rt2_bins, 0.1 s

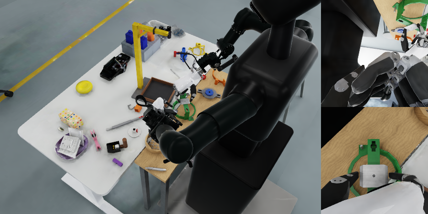R 325 7 73, -37 35 -86, 67 74 1, 51, tips -14 109 193, -15 184 200, -26 128 150, -48 134 143, -69 139 137. L 266 185 233, -35 -85 -39, 93 -30 -19, 32, tips 57 129 192, 60 184 201, 60 135 146, 80 139 136, 101 145 128. Camera -145 775 1143, 40 -48 -78, -77 -64 0

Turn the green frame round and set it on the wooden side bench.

0 128 128 128 128 128 128 100 128 127 128 128 128 128 128 128 128 128 128 128 128 128 128 128 128 128 128 128 128 158 128 128 128 128 128 128 128 128 128 128 128 128 128 128 128
